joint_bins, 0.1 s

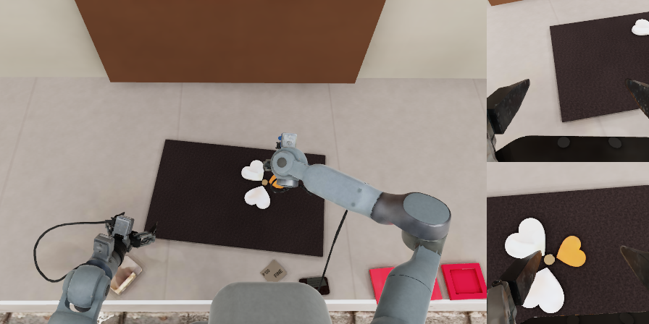R joints 16 63 -67 80 137 -19 63, 631 -96 116, 42 -4 -91, -10 -100 0, 88. L joints 105 -45 -58 -127 -44 35 7, 422 337 191, 79 -20 -58, -26 -96 -3, 101. Camera -7 32 1353, 47 0 -88, 1 -100 0

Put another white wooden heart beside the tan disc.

128 126 128 130 128 128 128 220 128 128 128 128 128 128 128 255
